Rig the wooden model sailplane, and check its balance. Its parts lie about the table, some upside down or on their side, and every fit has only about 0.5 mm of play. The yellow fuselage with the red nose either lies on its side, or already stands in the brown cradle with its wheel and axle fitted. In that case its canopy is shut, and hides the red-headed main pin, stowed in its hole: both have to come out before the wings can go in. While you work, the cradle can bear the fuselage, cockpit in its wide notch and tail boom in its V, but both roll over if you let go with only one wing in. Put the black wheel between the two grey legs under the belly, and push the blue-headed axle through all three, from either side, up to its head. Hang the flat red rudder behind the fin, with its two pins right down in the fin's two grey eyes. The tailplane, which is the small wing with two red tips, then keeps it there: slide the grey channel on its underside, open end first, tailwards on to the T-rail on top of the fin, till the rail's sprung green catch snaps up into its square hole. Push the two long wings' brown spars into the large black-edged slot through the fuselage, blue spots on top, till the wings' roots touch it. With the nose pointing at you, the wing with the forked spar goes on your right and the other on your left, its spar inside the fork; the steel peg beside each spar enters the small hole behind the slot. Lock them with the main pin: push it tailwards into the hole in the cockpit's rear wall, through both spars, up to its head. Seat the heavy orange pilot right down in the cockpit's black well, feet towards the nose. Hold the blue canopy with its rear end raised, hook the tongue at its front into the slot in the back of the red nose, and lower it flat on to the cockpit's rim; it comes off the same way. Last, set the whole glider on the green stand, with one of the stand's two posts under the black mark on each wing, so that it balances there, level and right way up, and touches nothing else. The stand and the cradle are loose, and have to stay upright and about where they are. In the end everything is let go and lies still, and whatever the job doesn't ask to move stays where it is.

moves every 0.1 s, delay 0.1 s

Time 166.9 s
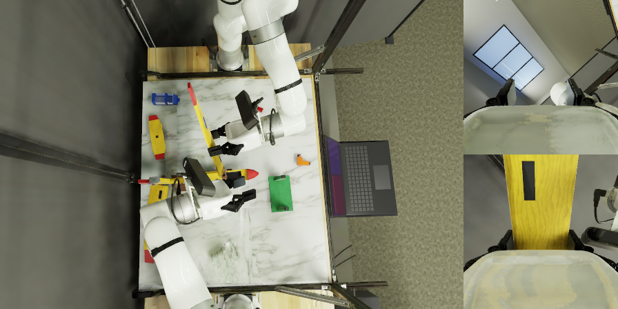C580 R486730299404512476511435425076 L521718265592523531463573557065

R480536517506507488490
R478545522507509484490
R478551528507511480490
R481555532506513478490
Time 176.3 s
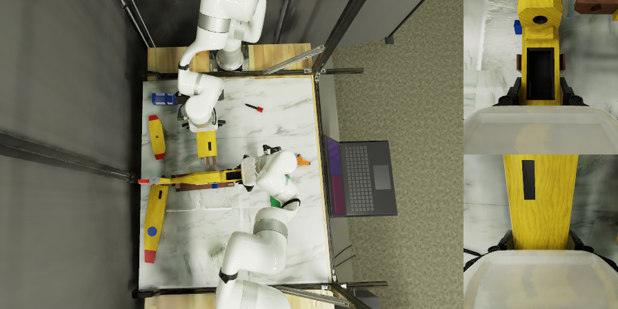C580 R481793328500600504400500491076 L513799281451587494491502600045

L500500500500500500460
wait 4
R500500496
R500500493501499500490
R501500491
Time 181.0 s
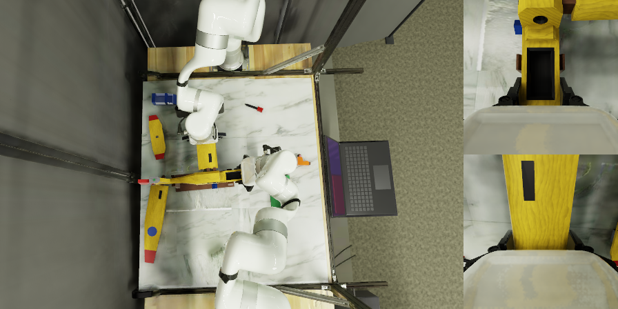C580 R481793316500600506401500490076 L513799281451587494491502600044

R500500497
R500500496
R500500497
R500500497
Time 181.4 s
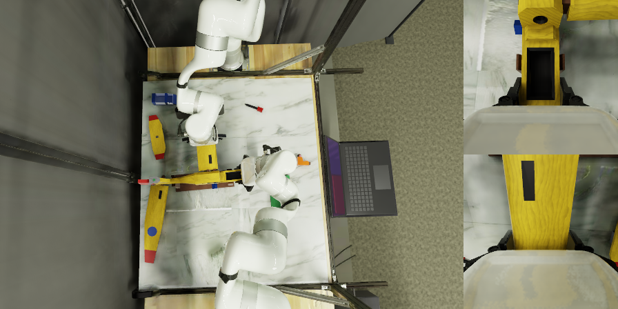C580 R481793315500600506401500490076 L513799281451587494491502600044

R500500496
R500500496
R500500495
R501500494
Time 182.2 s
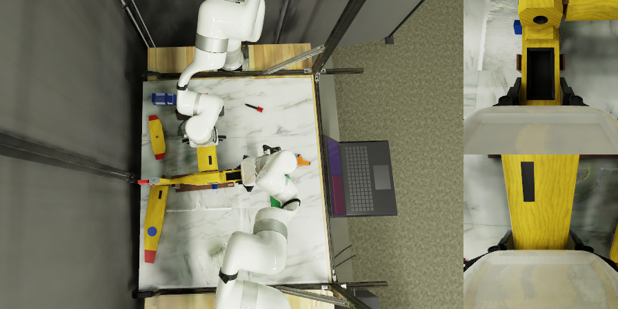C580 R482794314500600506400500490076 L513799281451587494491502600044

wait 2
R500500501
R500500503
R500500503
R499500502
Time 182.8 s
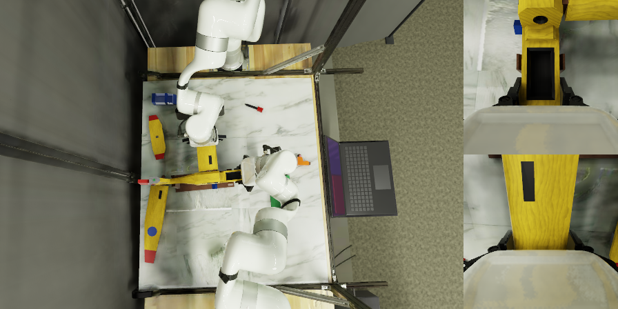C580 R482793315500600505400500490076 L513798281451587494491501600044

R498500501500500499490
R499500500
R500500498
R500501497
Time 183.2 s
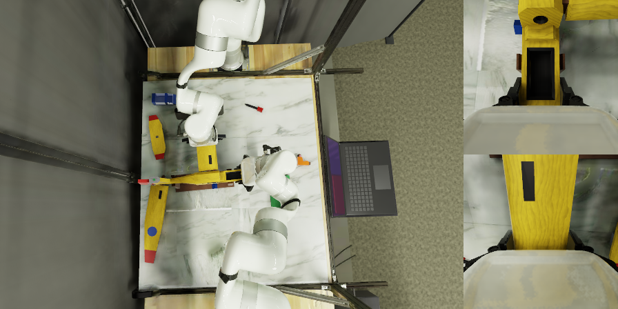C580 R481793315501600505401501490076 L513799281451587494491502600044

R500501496
R500500495
R500499493
R500500500
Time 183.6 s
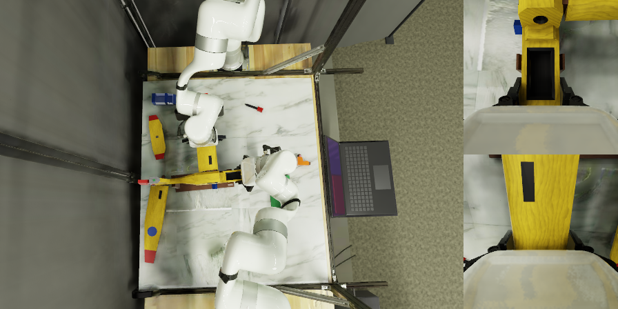C580 R481794314501600507401501490076 L513799281451587494491502600044

R500500500
hold
hold
hold
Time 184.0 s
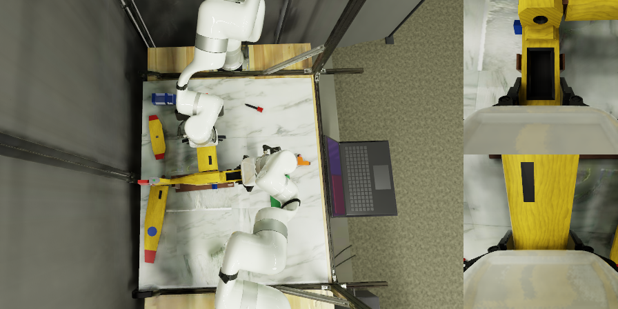C580 R481794314501600505401501490076 L513799281451587494491502600044

R500500501
R500500503
R500500503
R499500502
hold
R500500500
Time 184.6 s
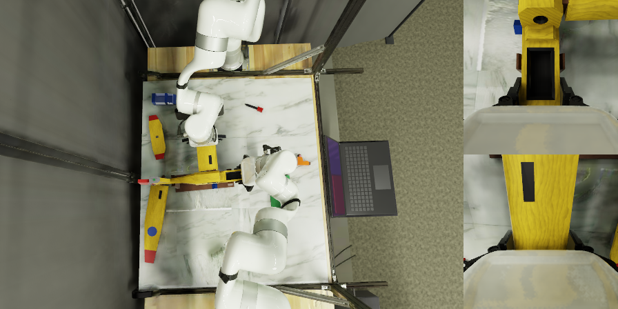C580 R481794315501600505401501490076 L513798281451587494491502600044

R500500498
R500500497
R500500495
R500500495
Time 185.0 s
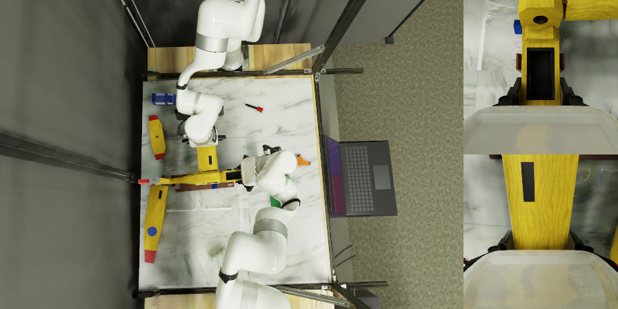C580 R482793314501600505401501490076 L513799281451587494491502600044

R500500495
R500500495
R500500495
R500499495
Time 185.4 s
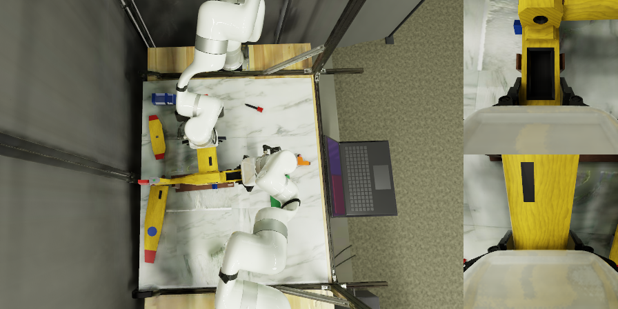C580 R482794313501600506401501490076 L513799281451587494491502600044

R500500500
hold
hold
hold
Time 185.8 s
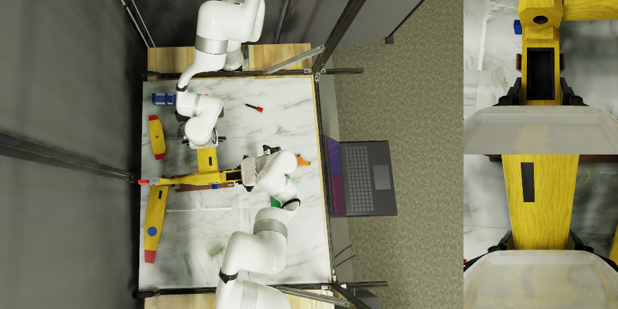C580 R482794313501600506401501490076 L513799281451587494491502600044

hold
L500500501500500500517
L500500501500500500517
L500500501500500500515
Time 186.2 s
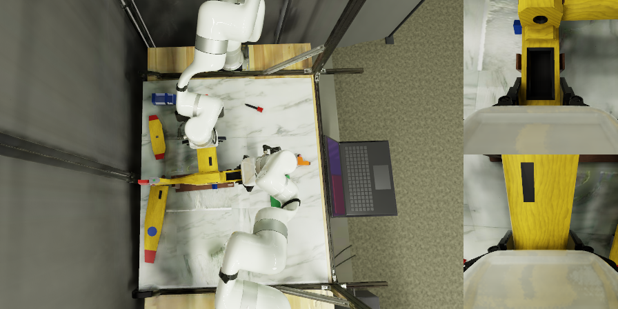C580 R482794313501600506401501490076 L513799281451587494491502600055

L500499500500500500505
hold
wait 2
L501497500
L502495501
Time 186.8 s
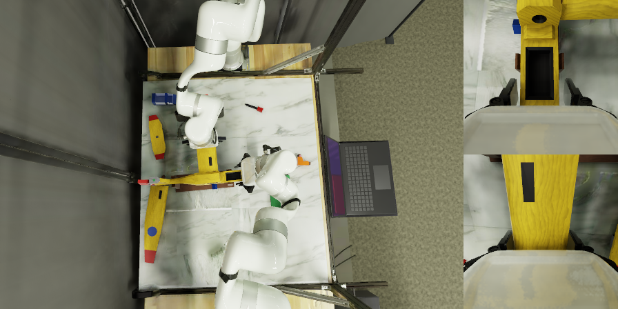C580 R482794313501600505400501490076 L513798281451587494491502600060

L506489502
L510484501
L513476502
L514471502500502499500
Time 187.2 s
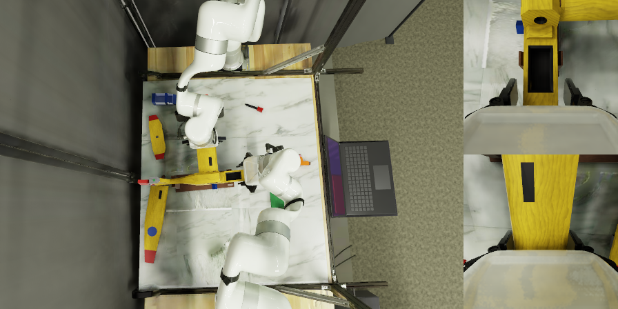C580 R482794313501600505400501490076 L516792281451587493491503600060

L507469499499505498529
L499470494498507497529
L488471487496510495521
L480472483494512493506
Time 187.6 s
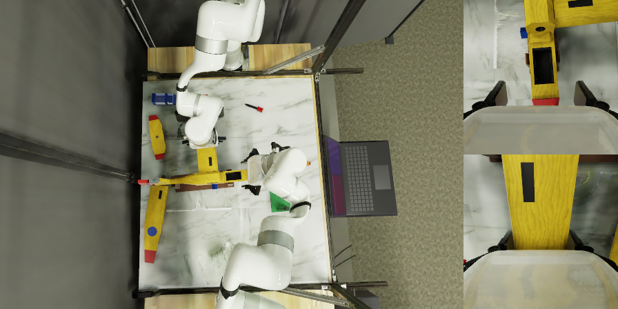C580 R482794313501600505400501490076 L517780278454589495504507600088

L476473481494512493500
L475473480494513493500
L475473479494514493500
L474473480494514493500
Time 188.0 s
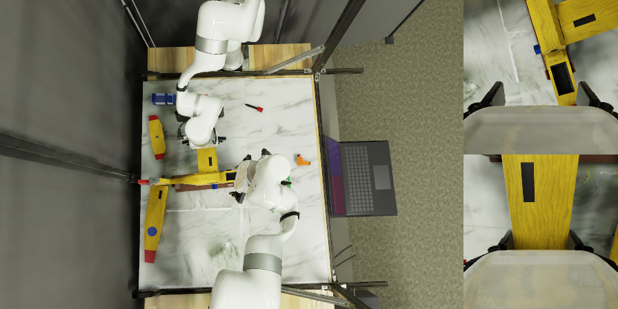C580 R482794313501600505400501490076 L506769270463593495526516595089

L475474480493513493500
L475473480493513493500
L475472481494513493500
L474472481494513493500
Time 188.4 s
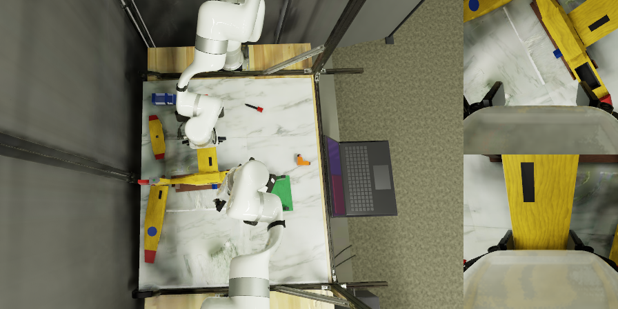C580 R482794313501600505400501490076 L496758262472596491549522584089

L474472481494514493500
L475472482494513493500
L478475484495511494500
L481478487496510495500
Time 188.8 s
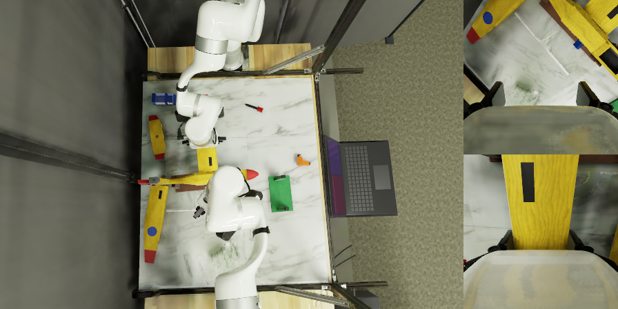C580 R482794313501600505400501490076 L486747254480597486568524570089

L486484491497507496500
L491489495499504498500
L496495498
L499499499
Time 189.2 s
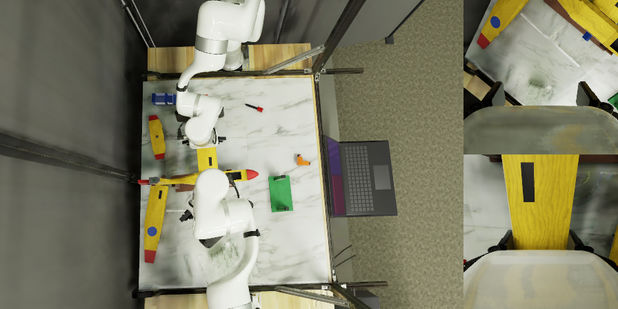C580 R482794313501600505400501490076 L482742251482597485574524563089

hold
hold
L499502501
L495506504499502499500
L491514507499505497500
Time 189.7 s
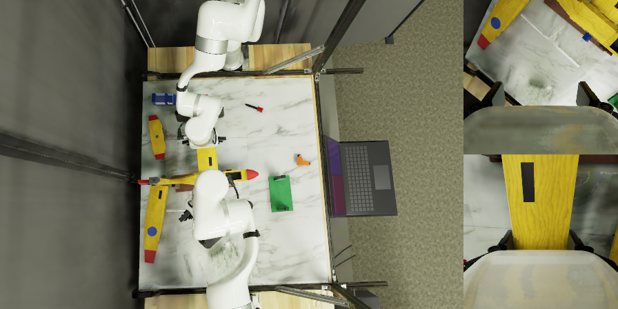C580 R482794313501600505400501490076 L481743251482597485575523562089

L486521509499507496500
L482527509499509496500
L478534511499511495500
L474539510499512494500
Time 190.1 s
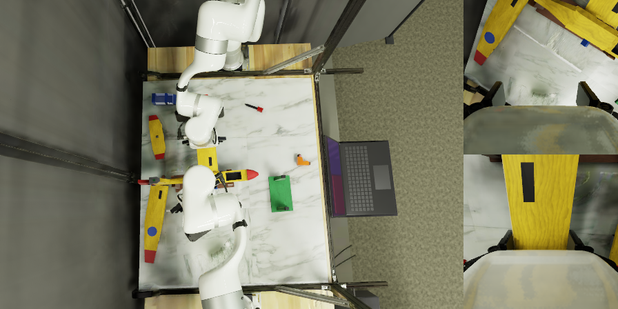C580 R482794313501600505400501490076 L474753257487598487585518550089

L471543508499512494500
L468546506499513494500
L466549503500514494500
L464551500500513494500
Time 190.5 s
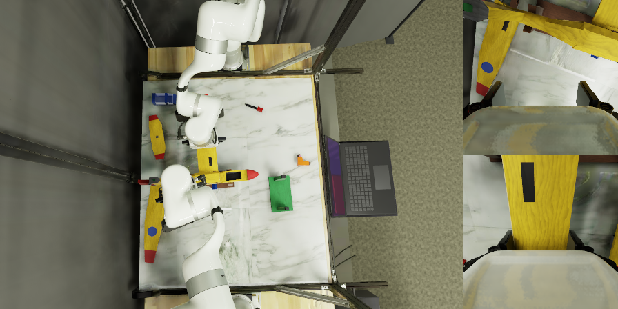C580 R482794313501600505400501490076 L461771261492599491595510530089

L464551496500513495500
L464551493501513495500
L465550489502512496500
L466548486502511497500
